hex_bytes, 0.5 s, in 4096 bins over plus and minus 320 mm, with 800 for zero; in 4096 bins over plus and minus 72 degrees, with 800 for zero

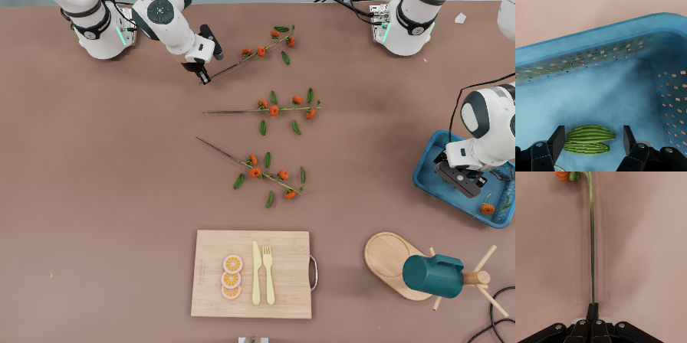R -201 1043 714, 17 98 10, 47 0 -88, 1. L 555 1043 351, 0 100 2, -70 -1 71, 67. Camera 1059, -2 94 34, 100 2 0

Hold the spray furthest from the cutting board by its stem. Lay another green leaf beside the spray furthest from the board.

800800800800800800FFD8027FD8028008008003F4
